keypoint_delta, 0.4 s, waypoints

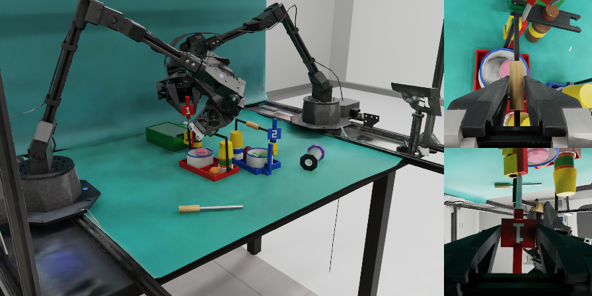R -98 309 1156, 21 57 -79, 97 -3 23, 35. L -40 346 1071, -35 66 66, 69 -30 66, 13. Camera 463, 0 35 94, 100 0 0

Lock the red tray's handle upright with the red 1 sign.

R499493496505497501486500496 L502499501491505491509498509
